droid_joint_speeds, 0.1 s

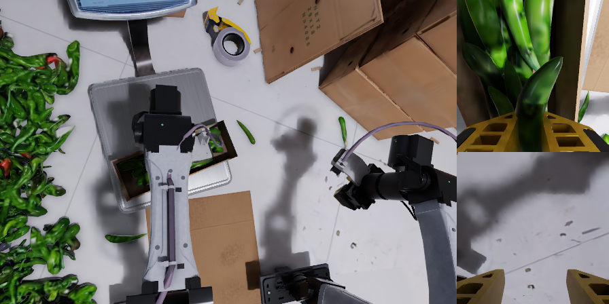R joints -22 93 76 -73 0 -62, 266 -289 228, 0 0 -100, 66 -75 0, 44. L joints -4 116 96 -76 4 72, 358 149 187, -12 -4 -99, -96 -23 13, 13. Camera 314 177 851, 9 -26 -96, -9 -96 25

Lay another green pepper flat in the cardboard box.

[0.00, 0.00, 0.00, 0.00, 0.00, 0.00, 0.53, 0.01, 0.05, -0.10, 0.14, 0.02, 0.01, 0.91]
